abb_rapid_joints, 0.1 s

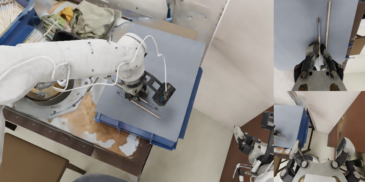R joints -67 -42 81 -136 -50 31 76, 454 -241 300, 81 13 -57, 15 -99 -1, 120. L joints -26 -73 45 -74 12 -48 -27, 476 114 147, -4 -17 -99, -98 19 0, 3. Camera 180 -4 996, 34 14 -93, 38 -92 0
T_ROB_R: MoveAbsJ [-67.1,-41.8,80.8,-135.8,-50.1,31.3,76.3], vmax, fine, tool0;
T_ROB_R: g_MoveTo 120.2;
T_ROB_L: MoveAbsJ [-25.7,-72.6,45.4,-73.9,12.5,-47.8,-26.9], vmax, fine, tool0;
T_ROB_L: g_MoveTo 3.0;

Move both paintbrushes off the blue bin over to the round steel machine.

T_ROB_L: MoveAbsJ [-25.4,-72.7,45.4,-73.9,12.7,-47.6,-26.7], vmax, fine, tool0;
T_ROB_L: g_MoveTo 0.0;
